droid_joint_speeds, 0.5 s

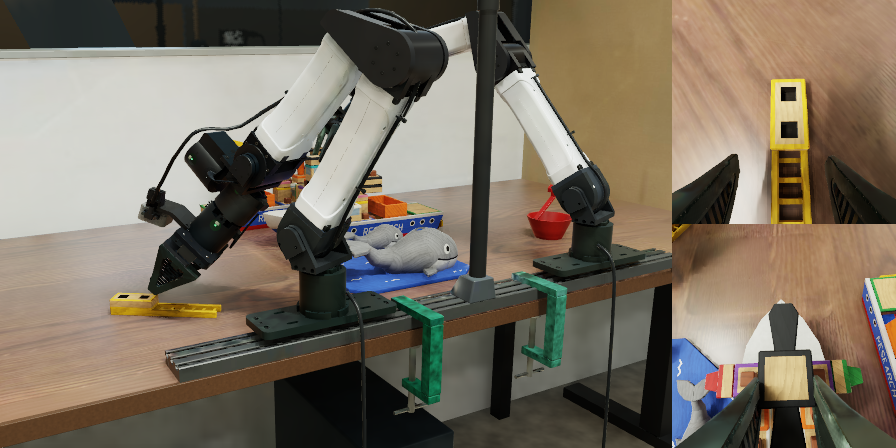R joints 20 127 114 -55 -40 -58, 435 30 173, 4 70 -71, 100 -5 0, 31. L joints 25 59 12 -3 -20 -21, 189 413 54, 38 58 -72, 82 -57 -3, 55. Camera -784 651 379, 86 -46 -24, -47 -88 0

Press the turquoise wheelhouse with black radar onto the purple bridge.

[0.01, 0.01, 0.01, -0.01, 0.00, 0.01, 0.79, 0.00, 0.00, 0.00, 0.00, 0.00, 0.00, 0.43]
